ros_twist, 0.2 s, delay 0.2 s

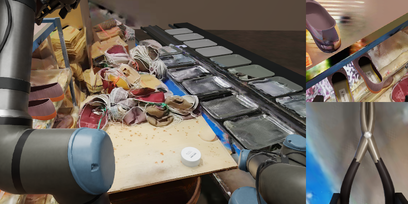R 123 -520 42, 0 -1 -100, 34 94 -1, 63. L 366 290 738, 45 56 -70, 79 -62 0, 88. Camera -417 72 910, 83 -11 -54, -14 -99 0

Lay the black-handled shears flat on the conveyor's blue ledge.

right_twist: {linear: {x: 0.001, y: 0.000, z: -0.055}, angular: {x: 0.00, y: 0.00, z: 0.00}}
right_gripper: {position: 0.023}
left_twist: {linear: {x: 0.000, y: 0.000, z: 0.000}, angular: {x: 0.00, y: 0.00, z: 0.00}}
left_gripper: {position: 0.088}
